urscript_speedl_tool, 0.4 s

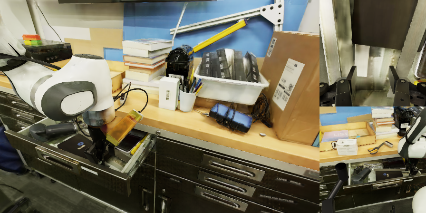R -168 422 394, -1 100 2, 36 -2 93, 52. Camera 329, 2 47 88, 100 -3 0

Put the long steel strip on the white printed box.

speedl(in_tool([0.000, 0.123, -0.017, -0.01, 0.00, 0.41]), a=5)
rq_move(105)
